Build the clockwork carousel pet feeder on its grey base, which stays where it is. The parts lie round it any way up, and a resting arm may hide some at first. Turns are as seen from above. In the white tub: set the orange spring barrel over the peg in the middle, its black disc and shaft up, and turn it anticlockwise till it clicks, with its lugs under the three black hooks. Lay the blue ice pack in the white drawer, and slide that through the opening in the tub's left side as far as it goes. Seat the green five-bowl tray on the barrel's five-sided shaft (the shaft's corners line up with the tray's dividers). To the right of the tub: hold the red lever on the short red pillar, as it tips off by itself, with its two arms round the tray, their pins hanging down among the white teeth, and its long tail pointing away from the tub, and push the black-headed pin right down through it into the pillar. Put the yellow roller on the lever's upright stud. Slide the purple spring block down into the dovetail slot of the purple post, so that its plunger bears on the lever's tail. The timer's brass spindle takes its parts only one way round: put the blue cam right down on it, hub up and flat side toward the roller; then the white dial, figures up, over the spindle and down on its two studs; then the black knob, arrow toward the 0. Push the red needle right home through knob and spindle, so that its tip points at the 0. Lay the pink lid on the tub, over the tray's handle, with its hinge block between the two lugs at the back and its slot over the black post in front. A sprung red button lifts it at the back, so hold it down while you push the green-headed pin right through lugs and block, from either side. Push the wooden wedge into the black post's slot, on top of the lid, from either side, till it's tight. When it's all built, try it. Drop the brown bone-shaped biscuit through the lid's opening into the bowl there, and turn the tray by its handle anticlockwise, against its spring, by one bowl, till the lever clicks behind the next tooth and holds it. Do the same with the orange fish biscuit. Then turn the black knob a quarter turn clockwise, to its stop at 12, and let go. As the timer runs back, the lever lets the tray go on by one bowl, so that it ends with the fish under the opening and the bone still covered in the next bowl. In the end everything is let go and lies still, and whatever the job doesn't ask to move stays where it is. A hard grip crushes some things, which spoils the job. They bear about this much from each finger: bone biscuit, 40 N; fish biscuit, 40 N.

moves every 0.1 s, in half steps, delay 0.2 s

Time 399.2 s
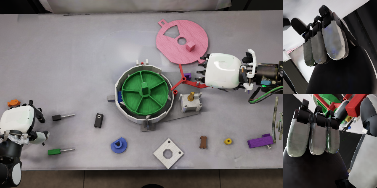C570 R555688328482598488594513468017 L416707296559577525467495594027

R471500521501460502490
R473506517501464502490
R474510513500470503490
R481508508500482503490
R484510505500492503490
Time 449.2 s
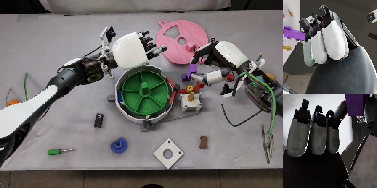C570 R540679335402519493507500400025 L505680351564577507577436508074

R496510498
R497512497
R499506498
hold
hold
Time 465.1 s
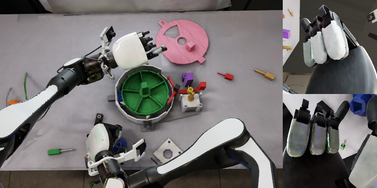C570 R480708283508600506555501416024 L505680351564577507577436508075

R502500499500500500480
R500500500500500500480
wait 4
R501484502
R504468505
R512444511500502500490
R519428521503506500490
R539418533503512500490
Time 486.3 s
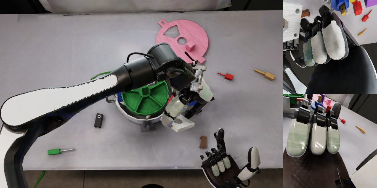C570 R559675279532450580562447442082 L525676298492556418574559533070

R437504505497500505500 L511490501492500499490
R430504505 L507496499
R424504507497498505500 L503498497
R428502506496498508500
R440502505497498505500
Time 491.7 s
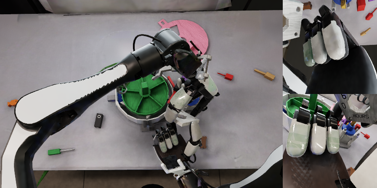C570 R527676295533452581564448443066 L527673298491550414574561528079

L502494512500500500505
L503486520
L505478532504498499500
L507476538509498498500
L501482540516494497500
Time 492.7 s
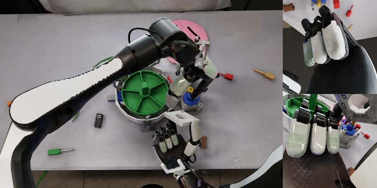C570 R527676295533452581564448443066 L527669310499565424573552543080

R503500503493498503490 L472510538535488482496
R503500507487494506490 L469510541533488481500
R506500511477490506490 L467508542533490481500
R507498512471488508490 L467508545535492480500
R508496514468488508490 L466508548535494480500
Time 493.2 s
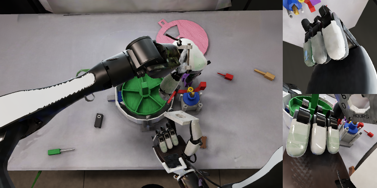C570 R527676296532459586567447449066 L523670319516583447574526562080

R510494515465488508490 L463510550534496478500
R511494517465490508490 L460510558533500481500
R514494517467492506490 L456510561535502482500
R510494512481494502490 L469508541521500488500
R509492511484496503490 L470510537520508497500
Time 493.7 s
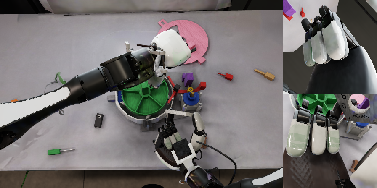C570 R529677299526494596577442475066 L517672333536590475573490568080

R510498510479500506490 L478506536518512493500
R508496509481498505490 L482504535517512492500
R508494509487498503490 L480506529512506496500
R508496509490500503490 L482506525509506498500
R506498508490502503490 L486506521507508499500
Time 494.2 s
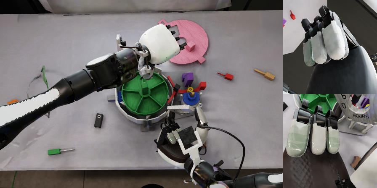C570 R530677301524510597581443486066 L512673340539591485577477559080

R505498506490502503490 L488506520508510504500
R504498505490500503490 L486506521509510505500
R504498505490500503490 L489504519510508502500
R505498506491500502490 L494504515507508499500
R505498506493500503490 L496506511504508499500
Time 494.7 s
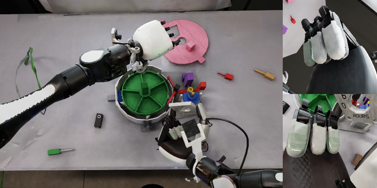C570 R531677302524519595582444490066 L510674345538592488581474553080

R505498503 L498504507
R504498502 L500502503
hold
hold
hold
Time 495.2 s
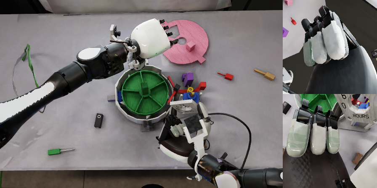C570 R531677303524524594584446492066 L509674347537592489583472549080

hold
R506502508485504507490 L492506512503508503500
R510504515472506513490 L484512521505514506500
R512498521467506514490 L484510521507510505500
R513494523468508515490 L490506510
R514496524468510515490
R513496523470510517490 L503500497
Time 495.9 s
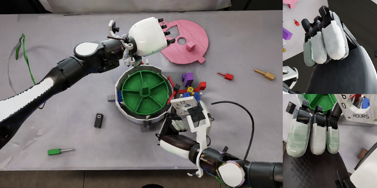C570 R532679305524547585589454500066 L506676350534593490586473543080

R513498523467510519490
R512498521467508516490
R513496523467508516490
R510494525472504513490
R508498522468506515490
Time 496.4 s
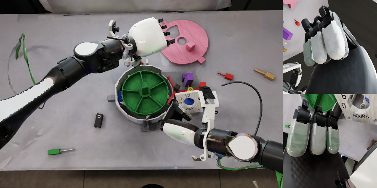C570 R534679308521572566595468504066 L507676349534593489586473543080

R505500519467504516490
R505500519464504516490
R505502519463504514490
R503500520464502513490
R502500519464502513490
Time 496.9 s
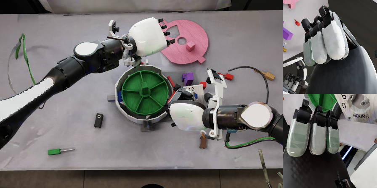C570 R537679312514590540598482506066 L507676349534593489586473543080

R501502520463502512490
R501502520462500510490
R501502520463500509490
R498502517463500509490
R497508515467498506490
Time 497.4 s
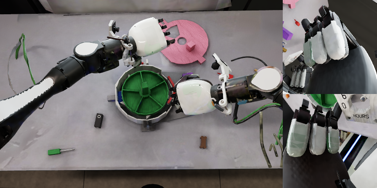C570 R539680315506599508600494507066 L507676349534593489586473543080

R497514513471498505490
R493512508484498503490
R493514503491498502490
R494514499493498501490
R494516499493498501490
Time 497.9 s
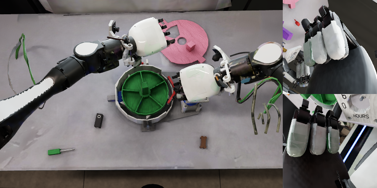C570 R540682318502599486600499507066 L507676349534593489586473543080

R496512501
R494510499
R494510499
R497508500
R497504500
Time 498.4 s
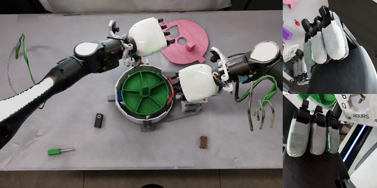C570 R540684318502599484600500508066 L507676349534593489586473543080

R496502498
R496502498
R496502498
R496500498
R496500498
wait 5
R501504502
R501510502
R500516500
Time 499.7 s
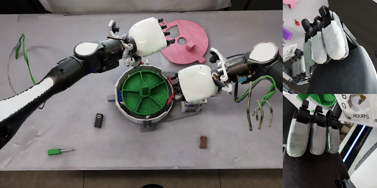C570 R539685318501599483600500508066 L507676349534593489586473543080

R500520500
R500516500
R501514502
R501514502
R501516502
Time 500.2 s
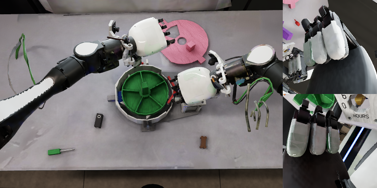C570 R539689318501599483600500508066 L507676349534593489586473543080

R500512500
R500510500
R500506503
hold
hold
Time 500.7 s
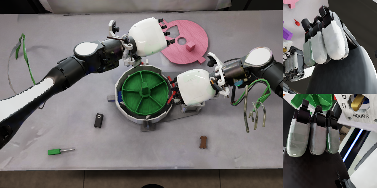C570 R539692318501598483600500508066 L507676349534593489586473543080

hold
hold
R501502502
R501504502
R501508502
R500512503
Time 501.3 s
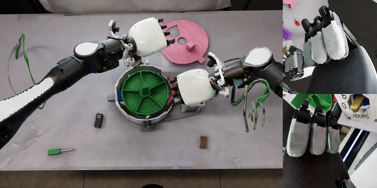C570 R539692318501599483600500508066 L507676349534593489586473543080

R500512500
R500510500
R500504500
hold
hold
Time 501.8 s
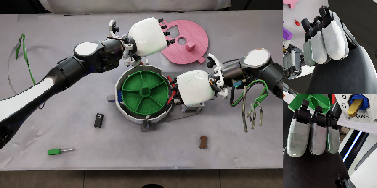C570 R539694318501598483600500508066 L507676349534593489586473543080

hold
R500500500500502500522
R500500500500502500522
R501500502502502499518
R500500500500500500511
R502500499500500500508
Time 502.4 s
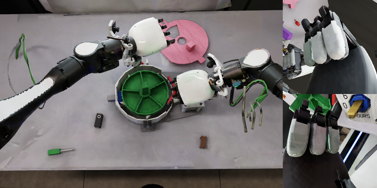C570 R539694319501599483600500507072 L507676349534593489586473543080

R502500499500500500506
R502500499500500500505
R503500500500500500505
R501500502500500500505
R500486500
R500472500
R491454502
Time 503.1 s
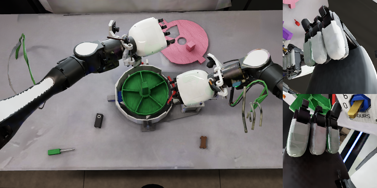C570 R539694318501598483600500507077 L507676349534593489586473543080

R481446502
R458448498508502507460
R440456492513504513460
R456474489508502509473
R453486486510506512489
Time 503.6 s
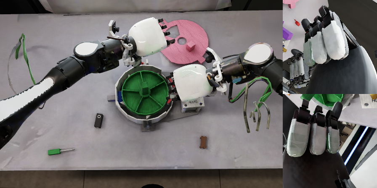C570 R533683318498599486600503505053 L507676349534593489586473543080

R440492486514510517500
R442496480510512515500
R439500475508512514500
R432500480511516514500
R427500476510518512500
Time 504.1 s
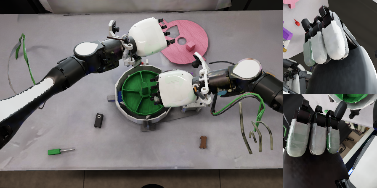C570 R519681315485599497599515499043 L507676349534593489586473543080

R452502479503510507500
R451504478503510503500
R437502482505514503500
R424502476505516503500
R414502466503510500500
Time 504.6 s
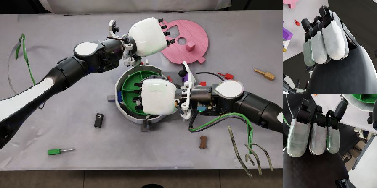C570 R507680313480597509597522487043 L507676349534593489586473543080

R414504466501510494500
R413500472505508493500
R412500471506502488500
R411506466502500483500
R420504467501498482500
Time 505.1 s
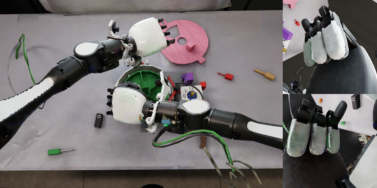C570 R489681309486598516596517479043 L507676349534593489586473543080

R423520462496496483500
R428536468502492480500
R446534477502492483500
R458540480499494493500
R466546486
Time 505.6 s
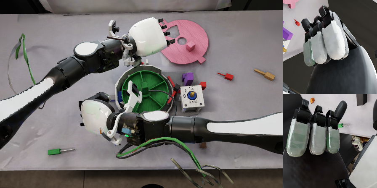C570 R475685303500598518598504482043 L507676349534593489586473543080

R475550492500498497500
R478540492
R484522493
R488518494
R489520496
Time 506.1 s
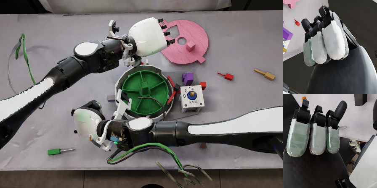C570 R469695301502598517599501483042 L507676349534593489586473543079

R491520495
R491518495
R491516495
R492516496
R492516496
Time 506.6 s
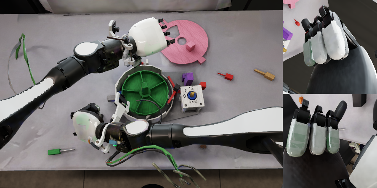C570 R468699300502598518599501483042 L507676349534593489586473543079

R492510496
R495504497
R496502498
hold
hold
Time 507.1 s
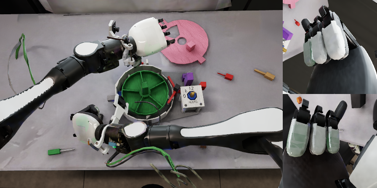C570 R467701300502598518599501484042 L507676349534593489586473543079

hold
R497500497
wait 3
R490508498
R481518495502502499500
R475526492
R475528492
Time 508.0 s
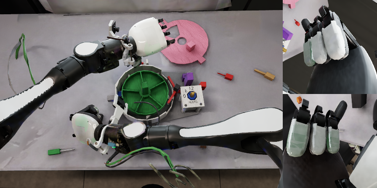C570 R466702300502598518599501483042 L507676349534593489586473543079

R479522493
R489520499
R493518501
R497518503
R497516503
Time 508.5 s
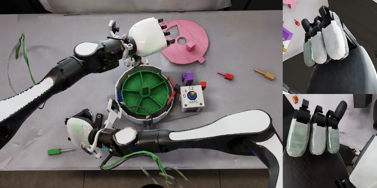C570 R462708298503598518599501483042 L507676349534593489586473543079

R497516503
R498516501
R501514502
R500508500
R503508500
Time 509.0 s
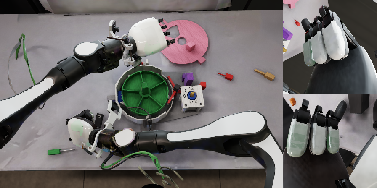C570 R461711299502598518599501483042 L507676349534593489586473543079

R503508500499502498460
R503508500497502500460
R502506499497500500475
R502502499500500500486
R503502500500500500486
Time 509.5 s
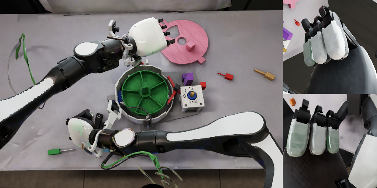C570 R461711299502598519599501483018 L507676349534593489586473543079

R503502500500500500486
hold
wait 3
R501484502
R503468503
R512446506494504502490
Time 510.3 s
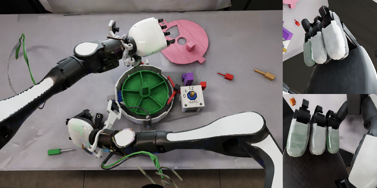C570 R461711299503598518599500484018 L507676349534593489586473543079

R519430508491504505490
R536426510483506511490
R553428509477508516490
R567432513475512520490
R571432515472518523490
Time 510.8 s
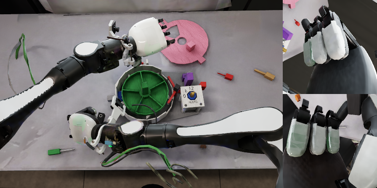C570 R467699297498600505598503481018 L507676349534593489586473543079

R571434515475520523490
R567436513476522524490
R564442513479524525490
R564446510482524525490
R563446511484528525490
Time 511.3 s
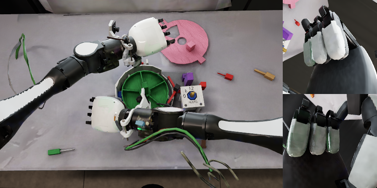C570 R480687297479597484593514466018 L507676349534593489586473543079

R560446508482530525490
R558450502479534525490
R558450505485532523490
R556454506480534523490
R557460513485532523490
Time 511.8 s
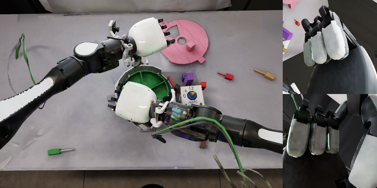C570 R494675297453585475576525441018 L507676349534593489586473543079

R561474525485530523490
R566486534485528520490
R570496539485526520490
R569500542484524521490
R571504543485522520490
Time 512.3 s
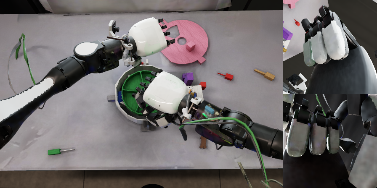C570 R507669301431567474554525419018 L507676349534593489586473543079

R571506543484522521490
R568506543482522522490
R567506541484522521490
R565506540482522522490
R561506538480522523490
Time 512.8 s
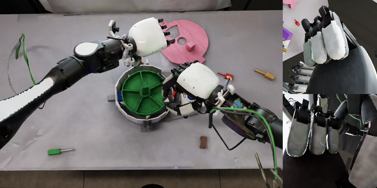C570 R522671309414546478533517407018 L507676349534593489586473543079

R560506536482522519490
R553506531484518518490
R536504522490512513490
R529508520493510511490
R523508515493508511490
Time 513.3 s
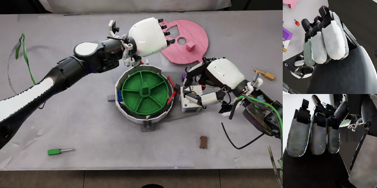C570 R534672316405528487516506401018 L507676349534593489586473543079

R521512514493506508490
R513508510495504507490
R506510508
R504510505500502503490
R503512503
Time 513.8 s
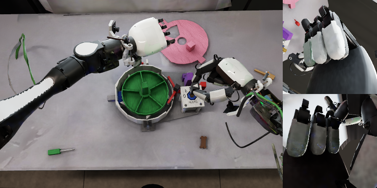C570 R540674319402520491509500400018 L507676349534593489586473543079

R501510504498502504490
R498510504
R497510503
R496506501
R497502500
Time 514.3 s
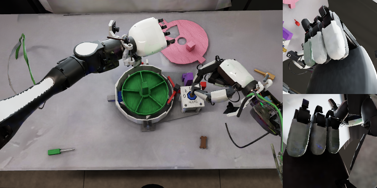C570 R541677320402518493507499400018 L507676349534593489586473543079

hold
R497498503
R497496503
R496496501
R496498501
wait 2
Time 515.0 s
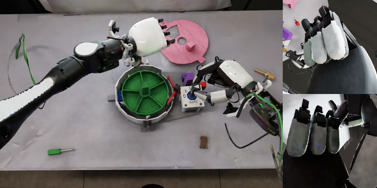C570 R541678320402518493507499400018 L507676349534593489586473543079

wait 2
R500504500503500497490
R502506499504498499490
R500510497504498502490
R500514497504498499490
R500516497
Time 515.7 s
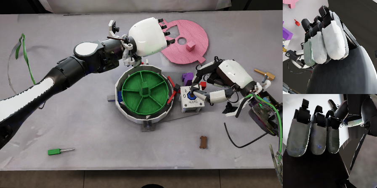C570 R541678320402518492508502400018 L507676349534593489586473543079

R500516497503500500490
R502514499
R500512500
R500506500
hold
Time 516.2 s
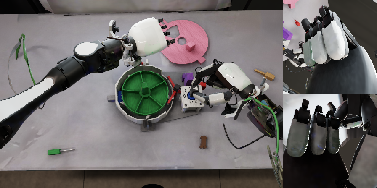C570 R541681319402518492509504400018 L507676349534593489586473543079

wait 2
R500508500
R500512500
R500516500
R502518499
R500512500
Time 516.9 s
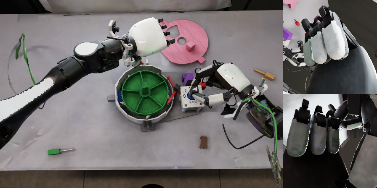C570 R541683319402518492509504400018 L507676349534593489586473543079

R500510500
R500508500
R500506500
hold
hold
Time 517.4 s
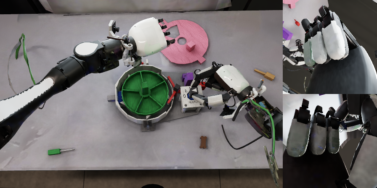C570 R541685319402518492509504400018 L507676349534593489586473543079

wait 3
R500502500500500500518
R500502500500500500518
R500502500500500500514
R502500499500500500509
R502498499500500500507
